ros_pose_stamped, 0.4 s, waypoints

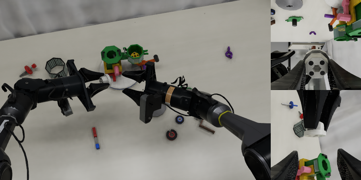R 379 -19 200, 53 80 -27, 55 -9 83, 51. L 396 56 196, 29 -84 -47, 95 32 1, 30. Camera -6 9 986, 42 -5 -91, -13 -99 0
right_pose: {position: {x: 0.3787, y: -0.0191, z: 0.1999}, orientation: {x: 0.422, y: 0.676, z: 0.604, w: 0.015}}
right_gripper: {position: 0.0505}
left_pose: {position: {x: 0.3957, y: 0.0560, z: 0.1962}, orientation: {x: 0.500, y: 0.695, z: -0.298, w: 0.422}}
left_gripper: {position: 0.0299}

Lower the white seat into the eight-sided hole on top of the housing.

right_pose: {position: {x: 0.3787, y: -0.0123, z: 0.2003}, orientation: {x: 0.414, y: 0.676, z: 0.610, w: 0.008}}
right_gripper: {position: 0.0513}
left_pose: {position: {x: 0.3956, y: 0.0529, z: 0.2003}, orientation: {x: 0.498, y: 0.691, z: -0.304, w: 0.426}}
left_gripper: {position: 0.0000}
